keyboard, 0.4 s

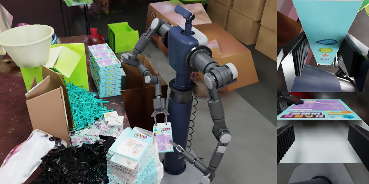R 165 1334 1532, 7 66 -74, -98 19 8, 67. L 232 1402 1419, -72 -23 65, -21 -83 -52, 35. Camera 1329, 0 56 83, 100 0 0

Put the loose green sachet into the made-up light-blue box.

R> a2 r21 w2 x47 L> x3
